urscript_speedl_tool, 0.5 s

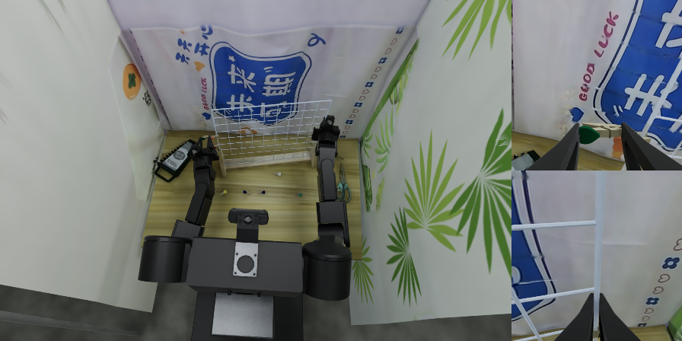R 292 998 765, 11 13 99, 99 -1 -11, 4. L -202 1048 699, -6 -5 100, 96 -26 5, 37. Camera 1365, 1 88 47, 100 -1 0

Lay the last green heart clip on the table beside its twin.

speedl(in_tool([0.000, 0.000, 0.000, 0.00, 0.00, 0.00]), a=5) # right
rq_move(255) # right
speedl(in_tool([-0.113, 0.098, -0.145, -0.33, -0.30, 0.22]), a=5) # left
rq_move(188) # left
